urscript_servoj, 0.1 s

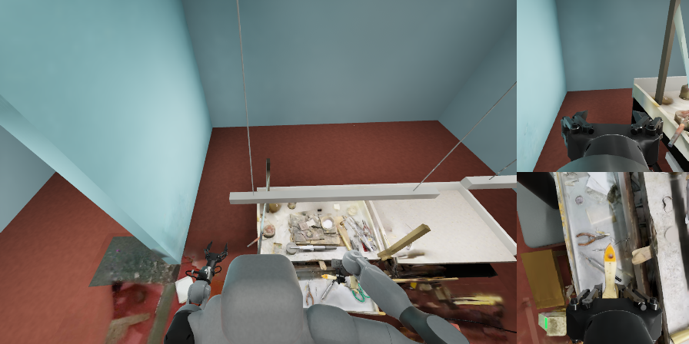R joints 14 -13 -76 117 3 -26 -59, 241 -453 47, -1 0 -100, 99 -17 -1, 26. L joints 98 -73 -35 -129 -12 18 2, 419 216 165, 95 -15 -26, -16 -99 1, 89. Camera -40 -42 1300, 66 1 -75, -1 -100 -3
servoj([0.2359, -0.2183, -1.3198, 2.0374, 0.0522, -0.4484, -1.0323]) # right
rq_move(182) # right
servoj([1.7064, -1.2797, -0.6088, -2.2544, -0.2178, 0.3063, 0.0417]) # left
rq_move(0) # left

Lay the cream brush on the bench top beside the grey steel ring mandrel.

servoj([0.2412, -0.1943, -1.3128, 2.0124, 0.0587, -0.4491, -1.0425]) # right
rq_move(255) # right
